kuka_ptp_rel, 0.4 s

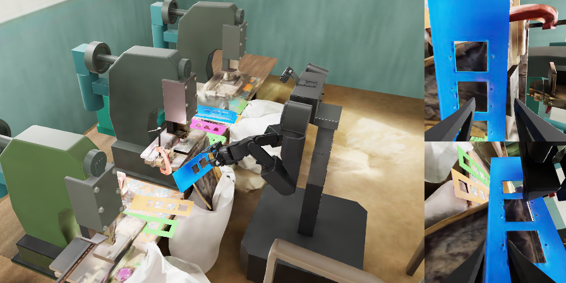R joints -14 1 56 -97 49 20 21, 351 190 142, 64 73 -24, 46 -12 88, 27. L joints 2 6 9 134 49 65 -43, 380 255 212, 90 3 -44, 44 -11 89, 47. Camera -181 1524 1246, 32 -76 -56, -92 -38 0

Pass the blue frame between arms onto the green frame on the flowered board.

R: PTP_REL {A1 0.16, A2 0.05, A3 0.14, A4 0.22, A5 0.39, A6 -0.40, A7 -0.07}
R: GRIP(0.0)
L: PTP_REL {A1 0.25, A2 -0.21, A3 -0.15, A4 0.01, A5 0.04, A6 0.40, A7 0.10}
L: GRIP(48.0)
